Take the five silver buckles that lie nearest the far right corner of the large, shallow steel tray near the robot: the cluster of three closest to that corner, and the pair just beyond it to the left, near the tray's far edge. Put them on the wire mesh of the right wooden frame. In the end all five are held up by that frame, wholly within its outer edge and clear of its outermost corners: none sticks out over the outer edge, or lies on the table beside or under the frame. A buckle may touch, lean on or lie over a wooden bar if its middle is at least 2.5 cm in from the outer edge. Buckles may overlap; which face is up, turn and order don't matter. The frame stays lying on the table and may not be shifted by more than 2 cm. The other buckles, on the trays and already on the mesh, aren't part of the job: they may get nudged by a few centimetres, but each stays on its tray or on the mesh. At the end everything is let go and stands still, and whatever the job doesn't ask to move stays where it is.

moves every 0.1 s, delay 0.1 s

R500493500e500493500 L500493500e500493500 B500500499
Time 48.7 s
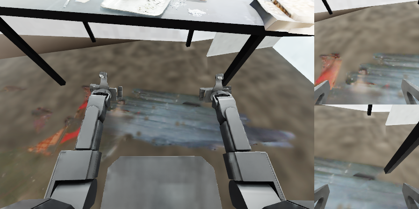C560 R573633348509554584599487498099e579608231 L438630350493552585599514500099e431608232

R499486500e500486500 L500487500e500486500
R499479500e500479500 L500480500e500479500
R499473500e500473500 L500475500e500473500
R499468501e500469501 L500470500e500469500
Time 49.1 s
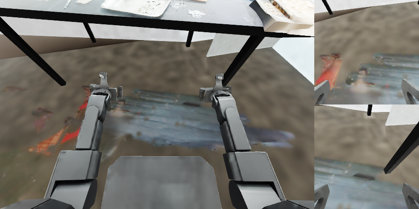C560 R573633348509554584599487498099e579609231 L438630350493552585599514500099e431608232

R499465501e500465500 L500466500e500465500
R500461501e500461500 L500462500e500461500
R500458501e500458500 L500458501e501458500
R500456501e500453500 L500457501e501454500
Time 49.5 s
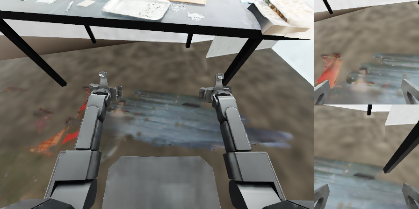C560 R573632348509555583599487498099e579609231 L438630349492554584599514500099e431608232

R501457501e499450499 L499457501e501450500
R500457502e498446499 L499456502e501446500
R500457502e497442499 L499456502e503442500
R500456503e496439499 L499456503e504439499
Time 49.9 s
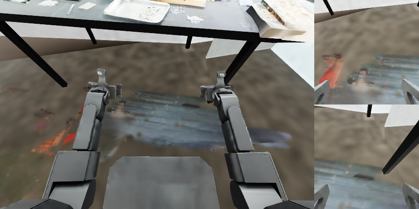C560 R573628347509556583599487498099e581608231 L438626349492554584599514501099e430608232

R501455503e495435499 L499456503e506435499
R500461504e494438499 L500462503e507439499
R500468504e493442499 L500469503e508442498
R500467503e492438498 L500468502e508438498
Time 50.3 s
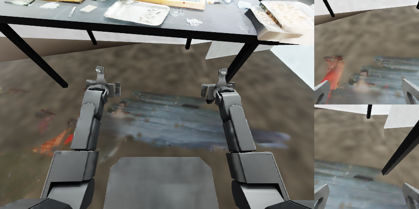C560 R573625347509555583599487498099e581608231 L438622349492553584599514501099e430608232

R500470502e492441498 L500472501e508441498
R500466502e492437498 L500468502e508437498
R500469502e492440498 L499471501e508440498
R500465503e492436498 L499467502e509436498
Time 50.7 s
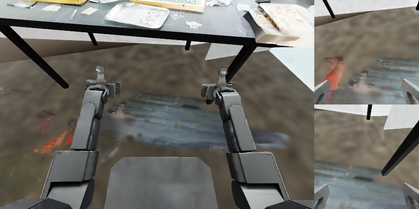C560 R573625347509555583599487498099e581608231 L438622349492553584599514501099e429608232

R500468502e492439498 L499470502e509439498
R500471503e492442498 L499472502e509442498
R500467503e492438498 L499468502e509438498
R501471502e492441498 L499471501e509441498
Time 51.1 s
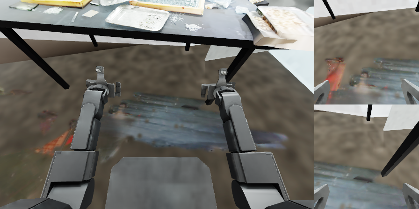C560 R573625347509555583599487498099e581608231 L438622349492553585599514501099e429608232

R500466502e492437498 L499468501e509437498
R501469502e492440498 L499471502e509440498
R500465503e492436498 L499467502e509436498
R501469502e492439498 L499470502e509439498
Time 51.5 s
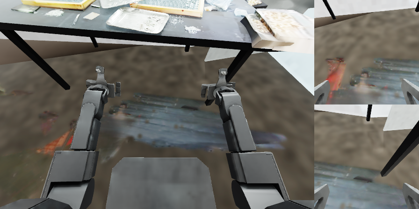C560 R573625347509555583599487498099e581608231 L438623349492553584599514501099e429608232

R500471503e492442498 L499472502e509442498
R501468503e492438498 L499468502e509438498
R501471502e492441498 L499471501e508441498
R500466502e492437498 L499468501e509437498
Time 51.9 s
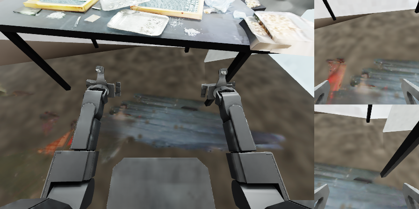C560 R573625347509555583599487498099e581608231 L438622349492553585599514501099e429608232

R501470502e492440498 L499471501e509440498
R500466502e492436498 L499467502e509436498
R501469502e492439498 L499470502e509439498
R500471503e492442498 L499472502e509442498
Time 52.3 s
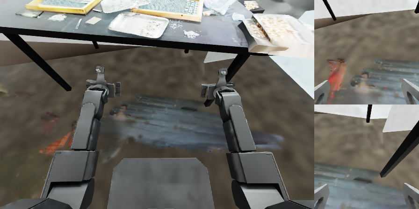C560 R573625347509555583599487498099e581608231 L438623349492553584599514501099e429608232

R501468502e492438498 L499468502e508438498
R501471502e492441498 L499472501e508441498
R501467502e492437498 L499468502e509437498
R501470502e492440498 L499471501e509440498
